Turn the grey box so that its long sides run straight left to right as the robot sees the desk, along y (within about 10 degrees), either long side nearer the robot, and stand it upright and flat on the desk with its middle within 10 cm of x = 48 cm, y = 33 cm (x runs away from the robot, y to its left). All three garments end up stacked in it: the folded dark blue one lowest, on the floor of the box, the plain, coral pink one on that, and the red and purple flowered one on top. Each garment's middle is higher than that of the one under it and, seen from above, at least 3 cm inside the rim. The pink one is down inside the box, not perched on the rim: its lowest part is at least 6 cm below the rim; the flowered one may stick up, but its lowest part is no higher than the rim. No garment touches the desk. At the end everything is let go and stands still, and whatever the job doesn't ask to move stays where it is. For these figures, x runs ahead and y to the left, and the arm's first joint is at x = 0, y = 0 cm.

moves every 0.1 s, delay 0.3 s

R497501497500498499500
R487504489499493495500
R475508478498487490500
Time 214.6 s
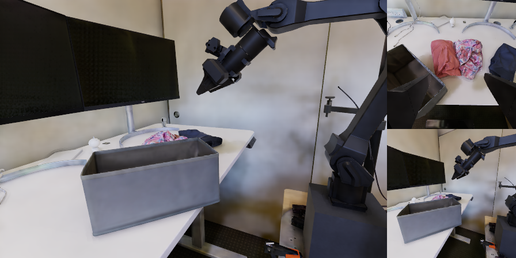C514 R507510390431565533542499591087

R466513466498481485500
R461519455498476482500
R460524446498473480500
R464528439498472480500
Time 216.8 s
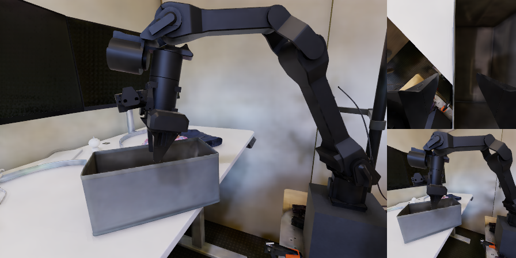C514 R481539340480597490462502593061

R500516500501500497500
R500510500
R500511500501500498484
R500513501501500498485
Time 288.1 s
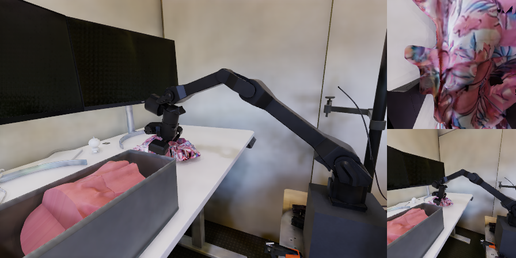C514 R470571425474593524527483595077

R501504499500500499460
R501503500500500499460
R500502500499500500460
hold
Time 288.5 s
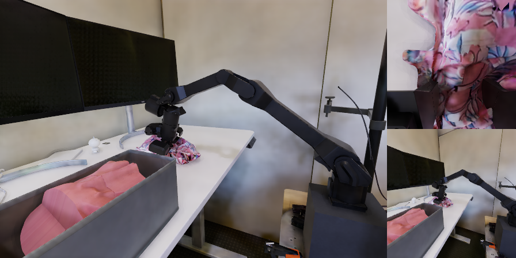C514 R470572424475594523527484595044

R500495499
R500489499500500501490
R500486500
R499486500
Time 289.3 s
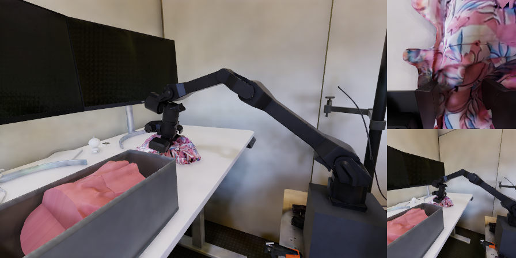C514 R470570424476595522527485595044

R498495500
R499496501
R499496501
R499498500
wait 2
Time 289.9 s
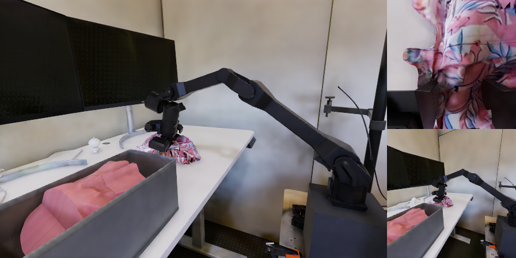C514 R470569424475594522527485595044

hold
R498488495501498502490
R492455482502493508490
R488417464503487513490
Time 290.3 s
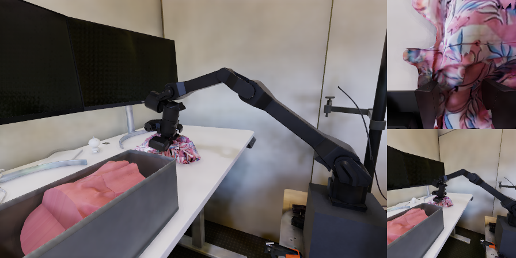C514 R470569424475594522527485595044

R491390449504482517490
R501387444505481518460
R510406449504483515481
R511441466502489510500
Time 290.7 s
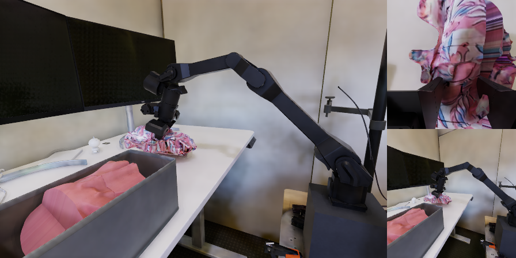C514 R467547415461590521517485597030

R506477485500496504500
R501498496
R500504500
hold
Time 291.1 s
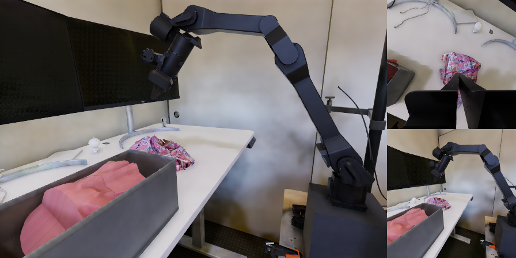C514 R468513398441579514501483598000

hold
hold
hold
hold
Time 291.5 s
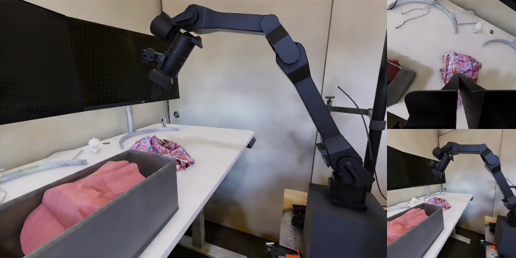C514 R468514398441579514501483599000

R500500500500500500540
R500500500501500500540
R500500500500500500540
R500500500500499500540
R500499500500500500538
R500500500500500500525
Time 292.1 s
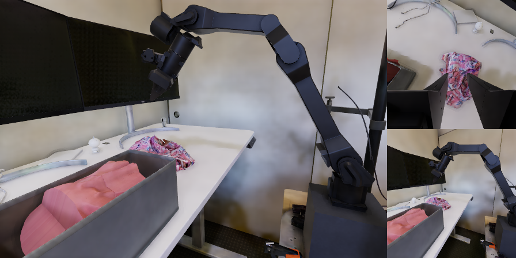C514 R468514398441579515501483599039

hold
hold
hold
hold
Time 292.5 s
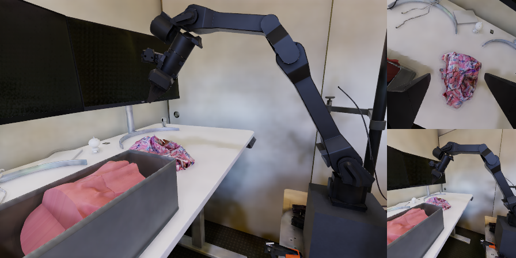C514 R468514398441579514501483599087

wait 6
R496525506499502494500
R490580518497508481500
R492624525496512471500
R500611520497510474500
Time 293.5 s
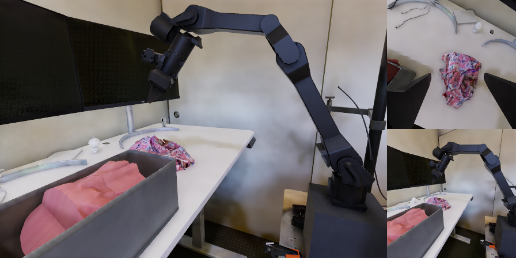C514 R468515398441580514501483599086

R503552509499504488500
R500508502
R499497500
hold
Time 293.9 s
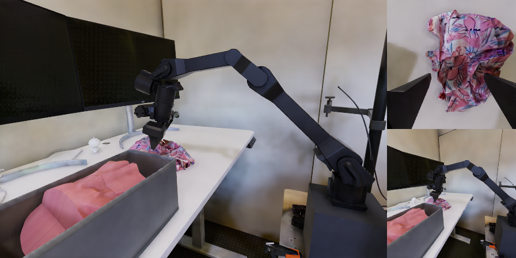C514 R468553405472595516508485599086

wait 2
R499506501
R497512501500499499500
R496514502
R496515502500499498500
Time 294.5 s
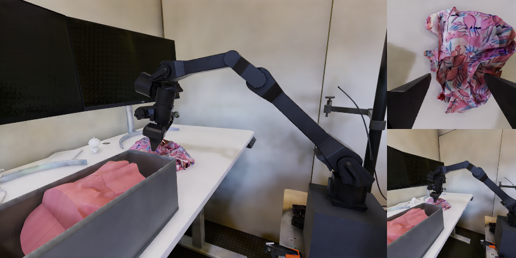C514 R468554405472594517508485599086

R497508501
R497508501500498499500
R497510501
R496515501500498499500
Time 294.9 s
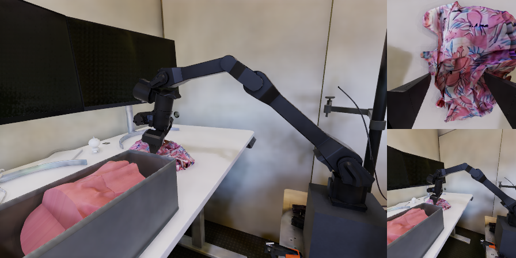C514 R467559406473595516507485599086

R496515502
R497508501
R499508501500500499500
R500510500500500498500
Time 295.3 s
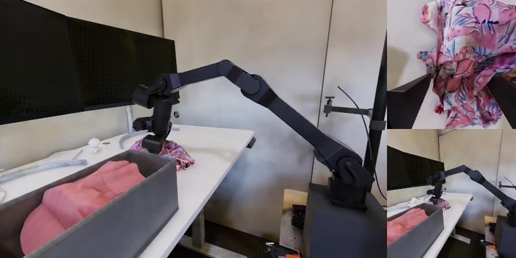C514 R466564406474595515504485599086

R500513500
R500511500500500498500
R500510500
R500509501
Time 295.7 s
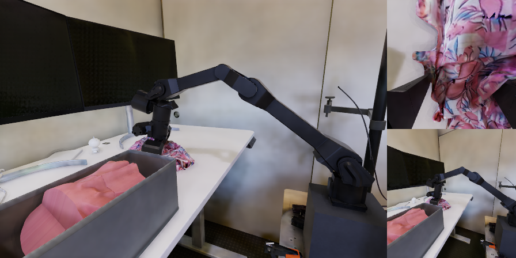C514 R465568406476596515504486599086

R500507500
R500506500
R501508500
R501509499
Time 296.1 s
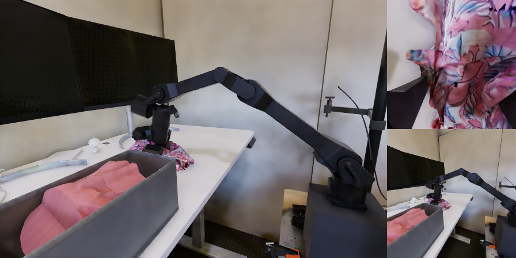C514 R465571407477596516504485599086

R501508499
R501507499499500498460
R502506499499500498460
R502506497499500498460
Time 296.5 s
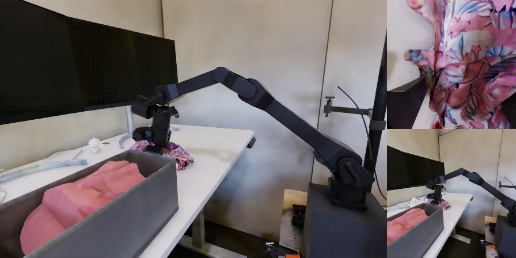C514 R465571407476596516504484599086

R502508497499500498460
R503510500499500498468
R503509500499500498472
R503508500499500498474
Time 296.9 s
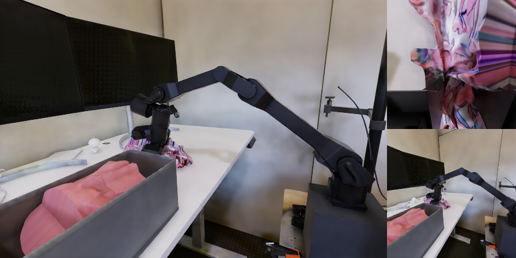C514 R464570407475595517504484599030

R503508500499500498474
R503508500499500498474
R503502500500500499490
R503496500500500500490
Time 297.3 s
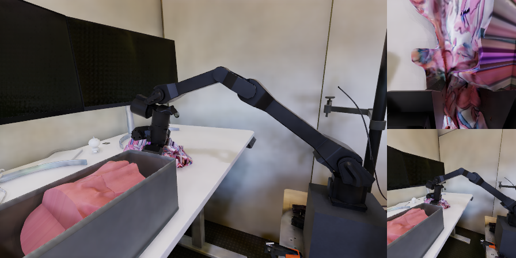C514 R464571407475595516504484599027

R502492499499500501490
R502493500
R501497499500500501484
R500499500500500500490
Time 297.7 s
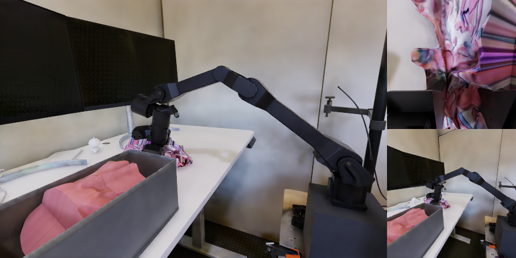C514 R465570407474595516504484599021

R500501500500500500490
R499499500500499500490
hold
hold
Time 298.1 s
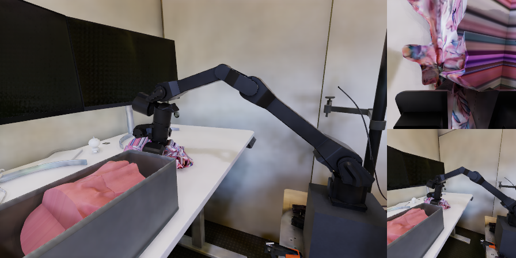C514 R465569407475595515504485599010

hold
hold
R498485497501499503490
R496446489503494509490
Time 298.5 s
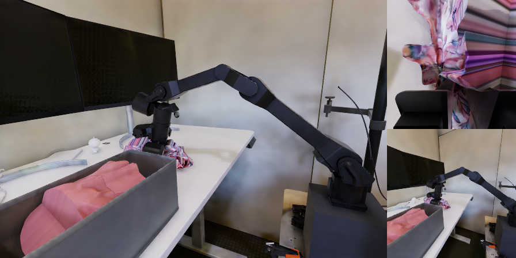C514 R465569407475596515503485599010

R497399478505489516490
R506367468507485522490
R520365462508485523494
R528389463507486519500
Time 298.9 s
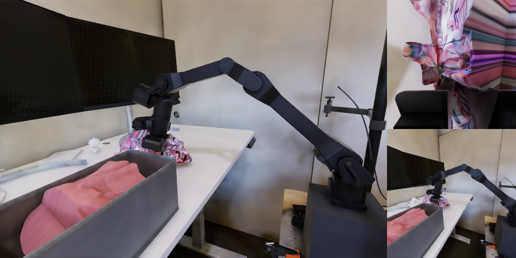C514 R464556404467593516499483599008

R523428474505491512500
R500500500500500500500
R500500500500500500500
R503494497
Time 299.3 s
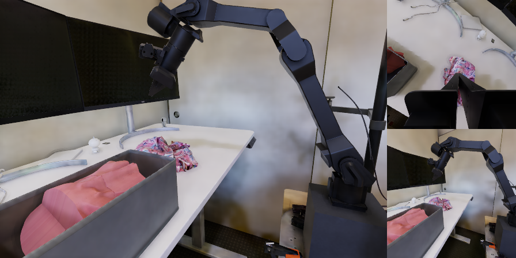C514 R470508391439578514487472595000

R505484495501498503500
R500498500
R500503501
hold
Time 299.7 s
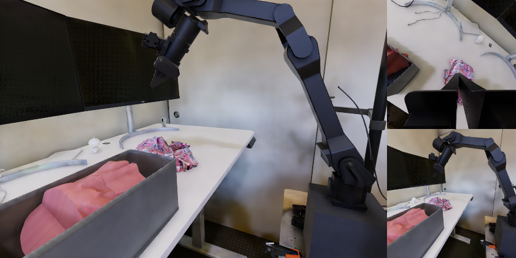C514 R471504390437576514486471595000

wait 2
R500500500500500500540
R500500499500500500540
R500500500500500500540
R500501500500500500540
